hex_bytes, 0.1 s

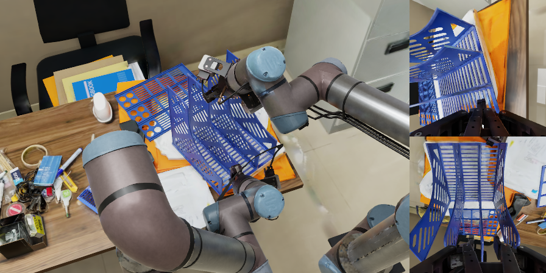R 28 943 820, -36 82 45, -78 -1 -62, 36. L 92 1206 691, -23 75 63, 25 66 -70, 0. Camera 1291, 0 81 58, 100 0 0

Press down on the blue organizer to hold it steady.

8018027F88008008009857FC7FA7FB800800800FFD
